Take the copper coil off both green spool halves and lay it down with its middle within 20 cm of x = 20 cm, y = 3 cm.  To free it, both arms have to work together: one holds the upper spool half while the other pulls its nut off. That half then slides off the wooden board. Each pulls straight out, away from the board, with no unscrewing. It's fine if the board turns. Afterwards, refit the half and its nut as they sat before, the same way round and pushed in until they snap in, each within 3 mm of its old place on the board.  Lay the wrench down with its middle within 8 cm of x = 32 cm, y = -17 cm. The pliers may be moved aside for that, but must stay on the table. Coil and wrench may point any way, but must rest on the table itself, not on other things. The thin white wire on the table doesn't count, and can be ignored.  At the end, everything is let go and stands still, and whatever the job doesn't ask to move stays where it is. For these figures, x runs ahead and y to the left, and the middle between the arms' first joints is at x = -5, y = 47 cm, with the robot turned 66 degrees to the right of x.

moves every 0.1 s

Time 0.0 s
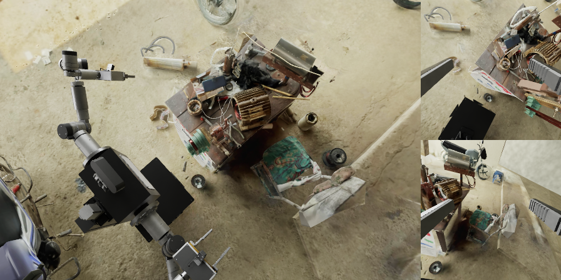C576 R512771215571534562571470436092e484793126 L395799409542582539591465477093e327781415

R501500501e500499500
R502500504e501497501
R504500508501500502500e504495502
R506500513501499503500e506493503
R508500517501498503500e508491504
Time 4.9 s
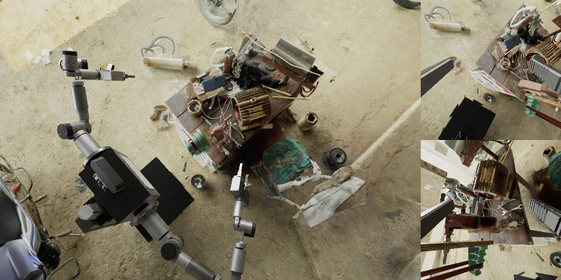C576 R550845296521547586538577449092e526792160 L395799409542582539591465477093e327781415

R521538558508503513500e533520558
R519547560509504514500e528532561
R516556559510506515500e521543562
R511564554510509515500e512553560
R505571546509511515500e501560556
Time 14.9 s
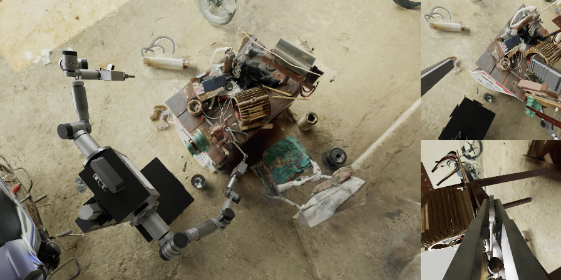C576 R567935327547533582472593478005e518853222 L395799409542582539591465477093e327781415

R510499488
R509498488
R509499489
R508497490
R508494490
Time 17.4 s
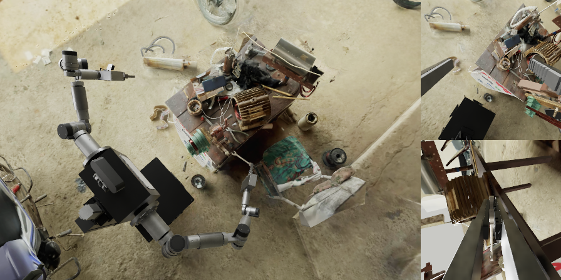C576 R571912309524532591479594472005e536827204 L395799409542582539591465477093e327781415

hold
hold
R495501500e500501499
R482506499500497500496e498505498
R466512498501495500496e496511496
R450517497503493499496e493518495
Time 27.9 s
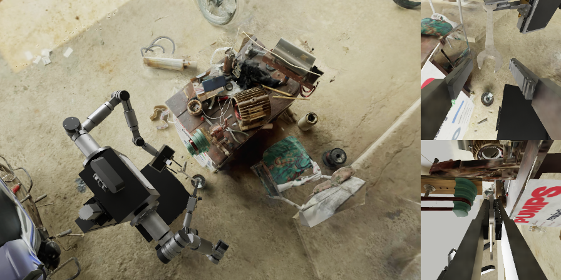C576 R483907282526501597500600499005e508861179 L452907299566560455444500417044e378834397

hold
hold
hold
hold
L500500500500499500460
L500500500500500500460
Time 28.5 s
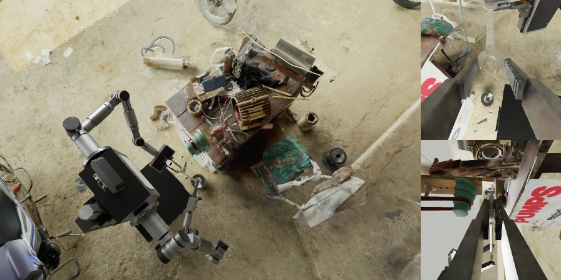C576 R483907282526501597500600499005e508861179 L452907299566560455444500417032e378835397

L500499500500500500468
L500500500500500500470
L500500499500500500470
L500500500500500500470
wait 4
R500500500500500500540
R500500500500500500540
R500500500500500500540
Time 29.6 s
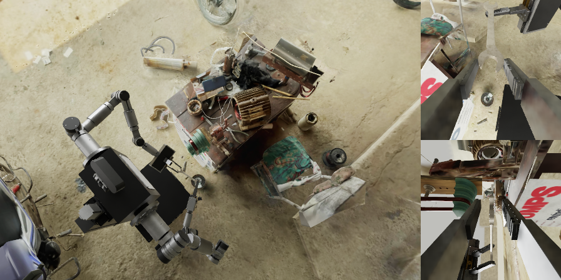C576 R483907282526501597500600499033e508861179 L452907299566560455444500417031e378835397

R500500500500500500540
R500500500500500500540
R500500500500500500540
R500500500500500500527
R500500500500500499514
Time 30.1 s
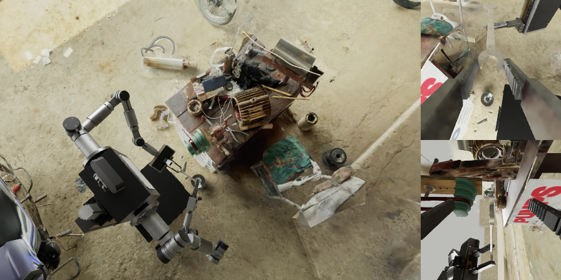C576 R483907282526501597500600499091e508861179 L452907299566560455444500417031e378834397

hold
hold
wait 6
L502503519501495501490e496496505
L506509570502481504490e481487519
L505511623503466505490e463479532
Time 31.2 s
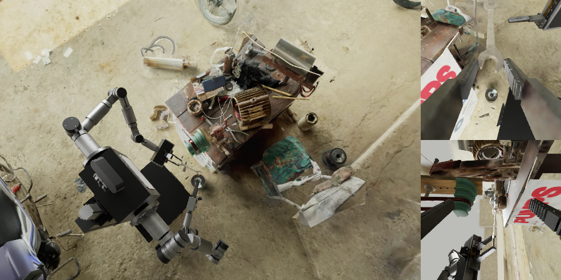C576 R483907282526501597500600499092e508861179 L453909311569562463454498411031e374832400

L497505647502459503490e452474535
L488497634501462500490e453476529
L487494590501475499490e467484517
L493496536500490500490e486493507
L499499506
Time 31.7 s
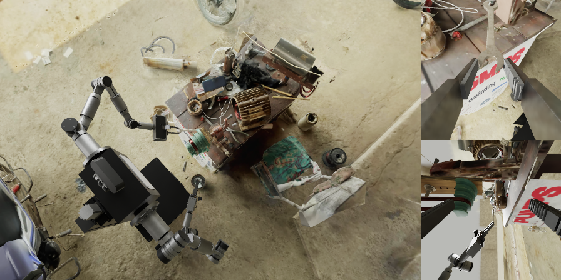C576 R483907282526501597500600499092e508861179 L449910366576565505507500400031e356823413

hold
hold
hold
L502500502501500500490e500501499
L509503506503500500490e504504498
L518507511506501500490e509506495
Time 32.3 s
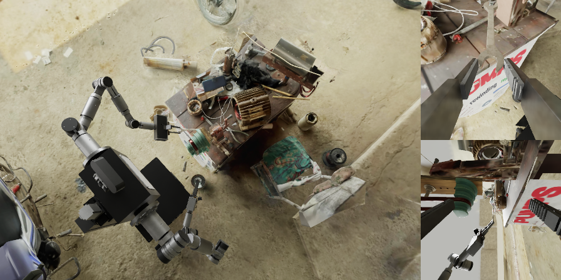C576 R483907282526501597500600499092e508861179 L451910367576565505506502400031e357823412

L527509515508501500490e514509493
L534509518508500500490e517511490
L540509520508500501490e519513488
L544507521508499501490e520516485
L546505521507497501490e521517482
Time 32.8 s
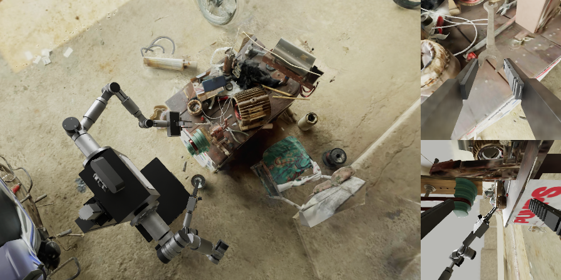C576 R483907282526501597500600499092e508861179 L473914379575564518507519402031e367831405

L546504519505497501490e522518480
L544504517502496501490e520518479
L539504515500495501490e519518478
L534505512499495502490e518517477
L529506510497495502490e516516477
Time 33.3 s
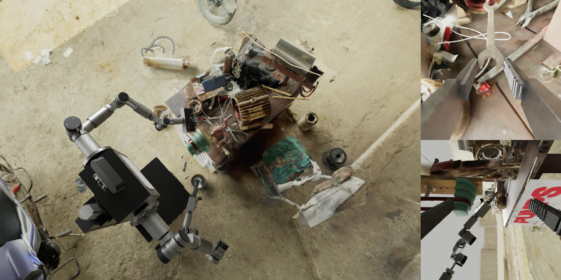C576 R483907282526501597500600499092e508861179 L494916389572565526514523404031e377839394

L523508507496495501490e513515479
L516509506496496501490e511512481
L511509503496497502490e508510484
L508507502496497501490e506507487
L505504500497498500490e504504493
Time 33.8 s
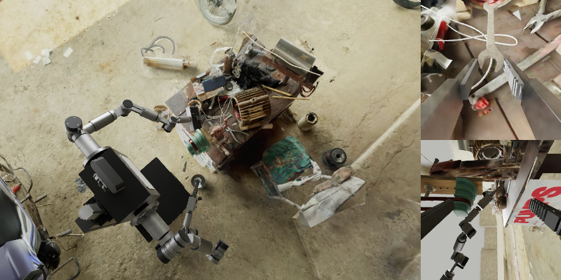C576 R483907282526501597500600499092e508861179 L501920391568568526520517403031e382845386

L501502500e501502497
hold
hold
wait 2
L503505501
L506510503
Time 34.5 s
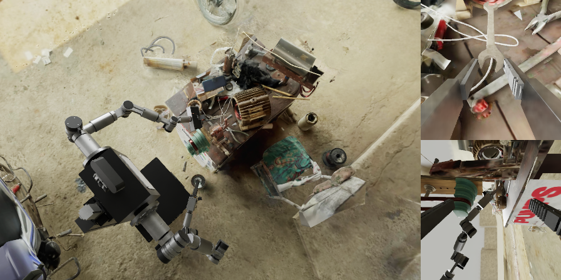C576 R483907282526501597500600499092e508861179 L502922392569568526520516403031e383846384

L507512503
L506512502
L506512502
L507512502
L507512502
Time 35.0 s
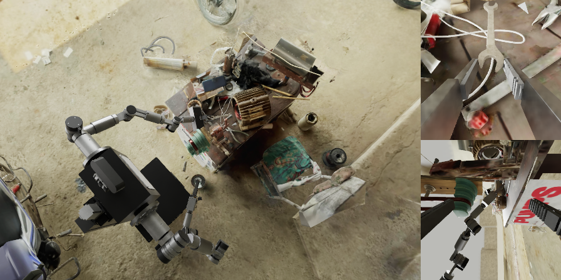C576 R483907282526501597500600499092e508861179 L506928394569568526520516403031e386847378

L504507500
L503505499
L503506501
L502505501
L501503499
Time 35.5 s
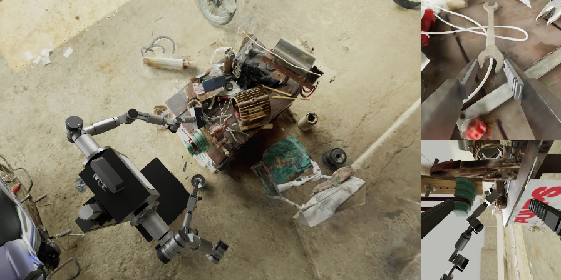C576 R483907282526501597500600499092e508861179 L507931394569568526520516403031e389848373

hold
hold
L500501500500500501515
L500500500500500500515
L500500499500500500512
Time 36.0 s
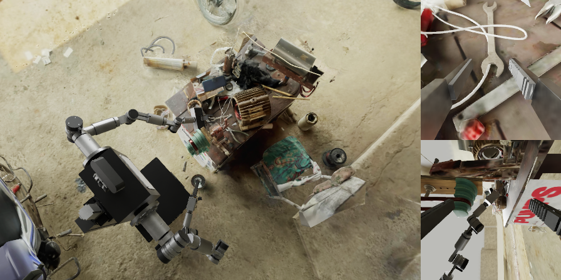C576 R483907282526501597500600499092e508861179 L507931394568568525520516403045e389848373

hold
hold
hold
L498494499
L497489498
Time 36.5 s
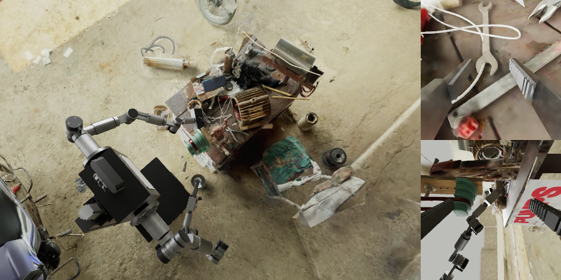C576 R483907282526501597500600499092e508861179 L507931392568569524519516403045e389848374

L496486500
L496486500
L496487499
L496487499
L496487498
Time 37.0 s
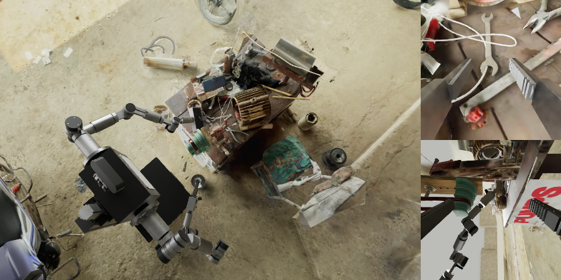C576 R483907282526501597500600499092e508861179 L505923391568569525519516403045e385845381

L497490499
L499495500
hold
hold
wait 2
R501496502501499499500e502498500
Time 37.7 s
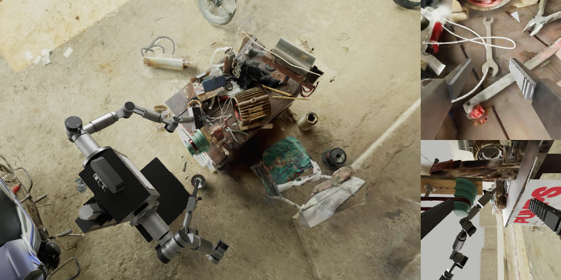C576 R483906282526500597501600500092e509860179 L504921391568569525519516403045e385845383

R503486508503497494500e505496502
R505473515506496488500e509493503
R508460522508494482500e513490505
R508449526510493475500e517486505
R506441526513492469500e519483506
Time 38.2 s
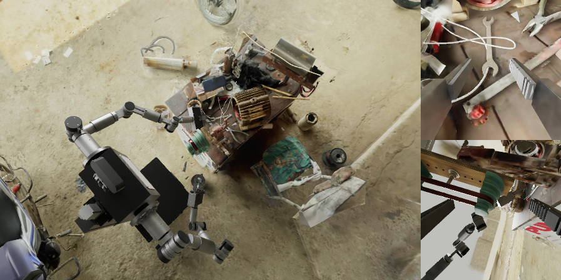C576 R486887292512480597532593515092e515855181 L504921391568569525519516403045e385845383

R503435525515492464500e521480507
R500432523516493458500e523476506
R497432519517495454500e523473505
R495436515518497451500e522470504
R494443512518499448500e521468502
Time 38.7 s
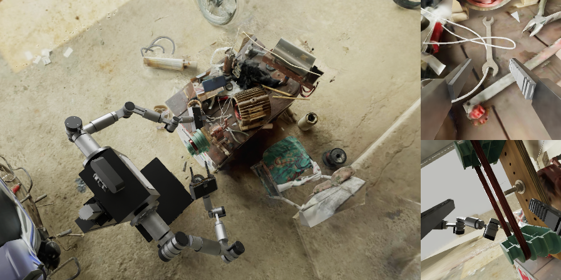C576 R484852303474457586586531541092e526842184 L504921391568569525519516403045e385845383

R496450510519501445500e519467500
R499457508520503445500e516467499
R504464508520505446500e514468498
R510469509520507447500e511469497
R515471510520508450500e509471496
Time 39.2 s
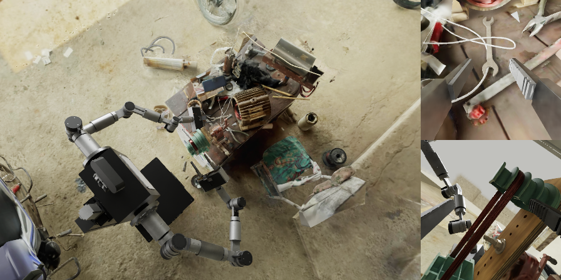C576 R486832307442472576568432526092e533826183 L504921391568569525519516403045e385844383

R519472511519508454500e507473496
R521474510518508459500e505476495
R521476509516508465500e503480495
R519479507512507471500e502484495
R515483505509505479500e501488495
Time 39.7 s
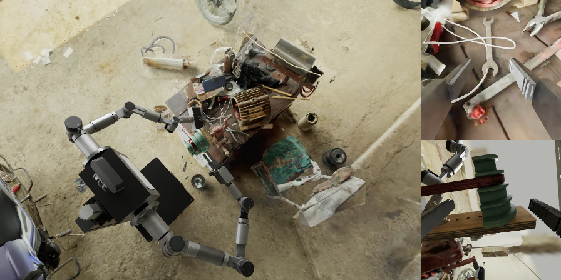C576 R496819312440490579511401496092e536815181 L504921391568569525519516403045e385844383

R509489503505503488500e501493498
R503496501502501496500e500497499
hold
hold
hold
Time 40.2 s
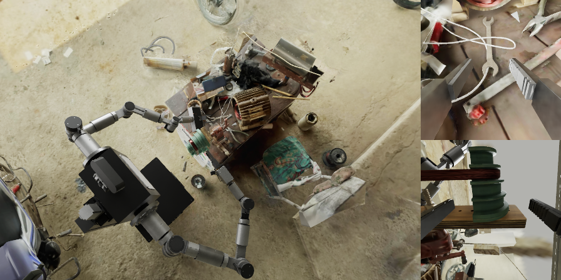C576 R497817312441492580504400493092e536813180 L504921391568569525519516403045e385844383

hold
L500499502e499500501
L499496507498497500500e500499501
L499491515495493500500e500497503
L498487520493490500500e501495503
L497485523491487500500e501493504
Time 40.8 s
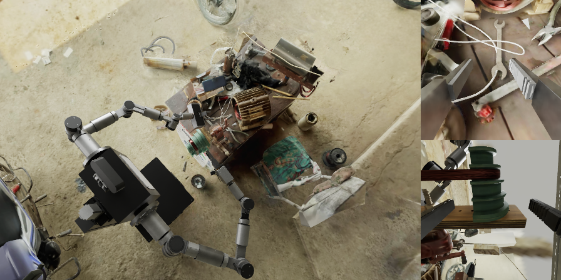C576 R497817312441492580504400493092e536813180 L504917397565571527530508405045e385843384

L494484523488486501500e502492505
L493482520484486502500e501491506
L492481513481486502500e502490506
L492480504478487502500e501489507
L493478494475489501500e501489508
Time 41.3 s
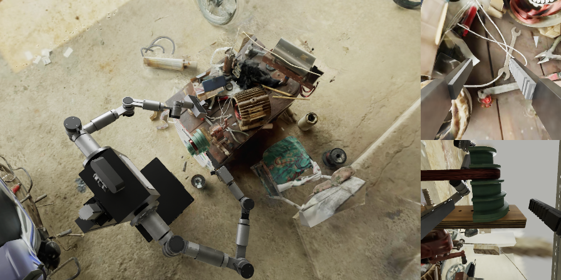C576 R497817312441492580504400493092e536813180 L500909405557580519552483416045e385839387

L495473483473492500500e500489508
L497466472471496500500e500489507
L500457463470499498500e501488507
L503447455469502496500e500489507
L503437452469506493500e501489506
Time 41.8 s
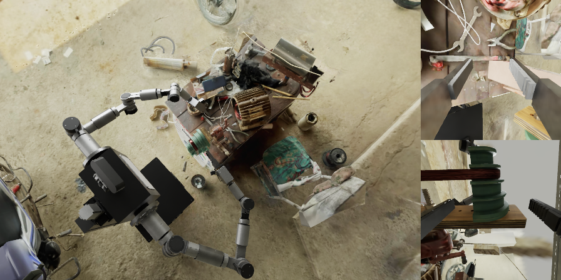C576 R497817312441492580504400493092e536813180 L499885386558577472554439443045e386832391

L501426451470509491500e500490506
L498418453472511489500e500490506
L495413457474512487500e500491505
L490412463476512486500e500492505
L486415471479512485500e500493504
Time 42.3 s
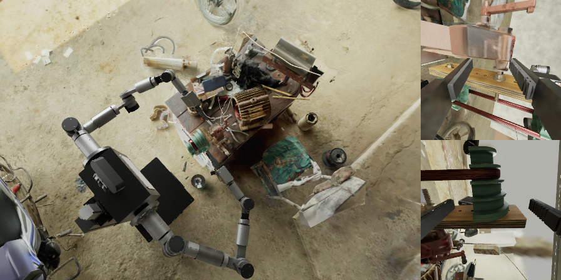C576 R497817312441492580504400493092e536813180 L497845364560543433531410470045e386828394

L483421478482511485500e500493503
L482431484485510486500e500494503
L483445490488508489500e501495502
L486460494492506492500e501496501
L492477496496504495500e501498501
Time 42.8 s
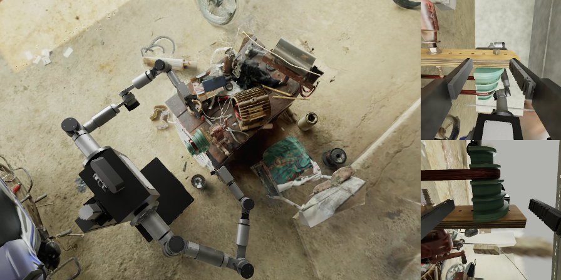C576 R497817312441492580504400493092e536813180 L488812357553510416505401491045e386825395

L497491499498501498500e500499500
L499498500
hold
hold
hold
hold
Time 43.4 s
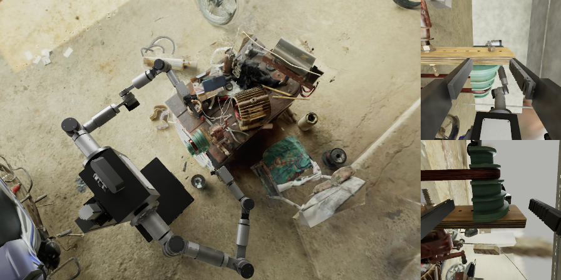C576 R497817312441492580504400493092e536814181 L487810356553509415504400492045e386825395

R496499505500500500489 L504500496500500500487
R493499510500500500489 L508501492500500500487
R492500511500500500494 L509501490500500500493
R492500511 L509500489
R492499512 L509500489
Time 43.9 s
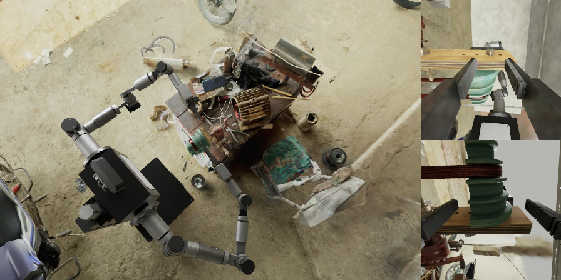C576 R495817317441492580504400492083e537814184 L490810353553508415504400493034e388825393

R491499512 L509501489
R491499511 L509501489
R495500507 L505500494
R495500506500500500491 L505500493
R494499508500500500491 L507501490
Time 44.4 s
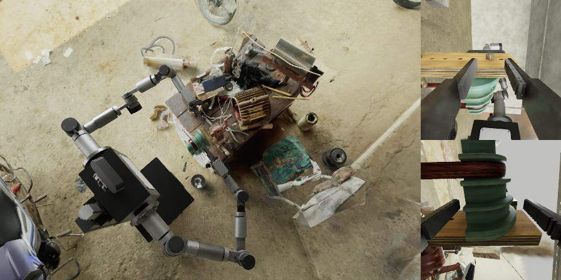C576 R491817322441492580504400492077e537815189 L494810348553508416504400493034e391824391

R493499510500500500495 L508501488
R493499509 L508502489
R493499508 L507501489
R494499508 L506501490
R494499507 L506501492
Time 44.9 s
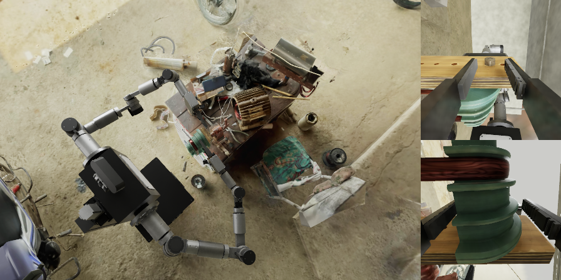C576 R488816327441492580504400492075e538816193 L498811343553508415504400493034e393824388

R495499506 L506501493
R496500506 L505501493
R496500505 L504500494
R497500503 L503500495
R499500502 L502500494
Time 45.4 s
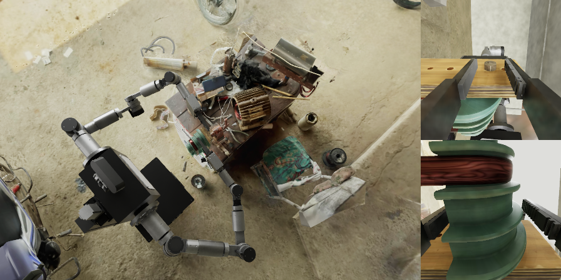C576 R485816329441492580504400492075e538816196 L500811340553508416504400493034e395824386

R499500502 L502501494
R499499501 L502501495
R499500501 L502501496
R499500501 L502500496
R499500501 L502500497
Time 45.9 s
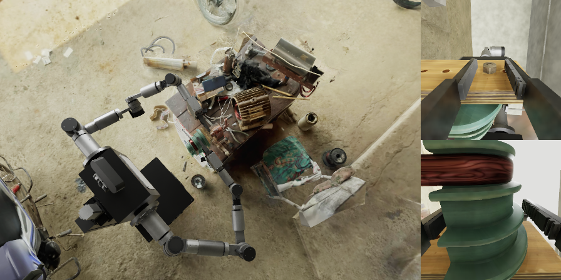C576 R485816329441492580504400492075e538816196 L501811337553508416504400493034e396824385

R499500501 L502500497
R499500501 L501500497
R500500501500500500460 L501500498
R500500501500500500460 L501501498
R500500500500500500460 L500501497
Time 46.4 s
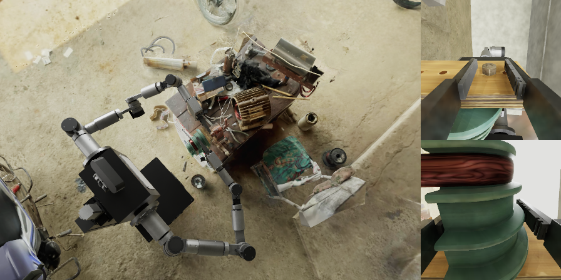C576 R485816330441491580504400492060e538816197 L502811336553508416504400493034e396824384

R500500500500500500460 L500500497
R500500500500500500460 L500500498
R500500500500500500460 L501500498
L501501498
L500500498
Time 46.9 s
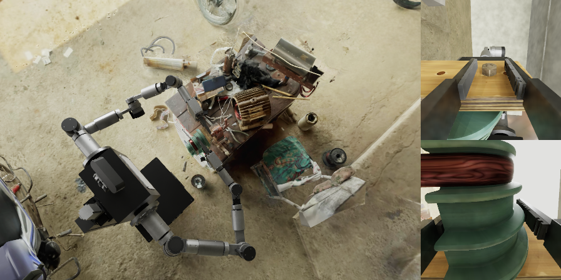C576 R485816330441491580504400492060e538816197 L502812335553508416504400493034e396825384

L499500498
L499500498
L499501498
hold
hold
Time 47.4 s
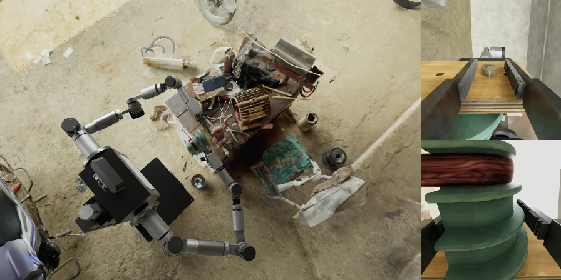C576 R485816330441491580504400492060e538816197 L502812335554508416503400493033e396826384

hold
hold
L500500500500500500468
L500500500500500500468
L500499500500500500478
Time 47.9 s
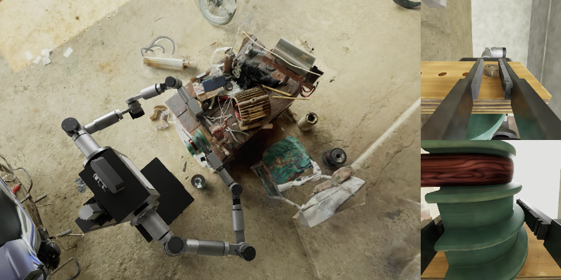C576 R485816330441491580504400492060e538816197 L502812335554508416504400493018e396825384

L500500499500500500483
L500500500500500500483
L500500500500500500483
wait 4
L504500503
L508499506
L510499508
L511499510
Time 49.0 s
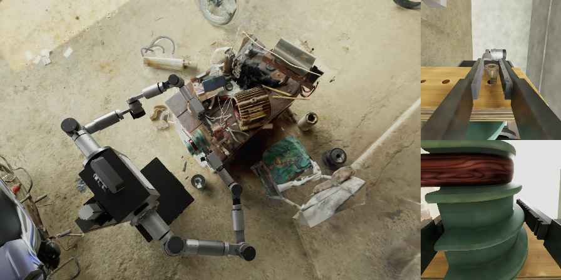C576 R485816330441491580504400492060e538816197 L505813337553508416505400493018e398822383

L506499506
R497500498 L499498506
R493500495 L495499511
R492500494 L494499512
R493500494 L495499513
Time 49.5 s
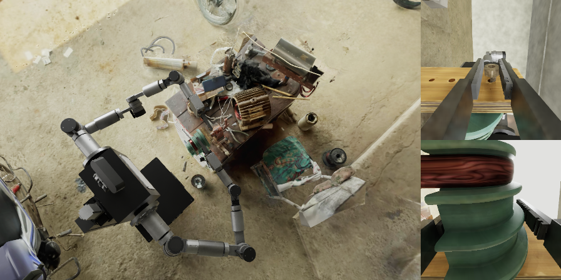C576 R485816330443492581503400492060e538816196 L504812340553509415505400493018e399819383

R492500494 L493498512
R490500494 L491498511
R494500496 L490499511
R495499495 L491499511
R495500495 L491498511
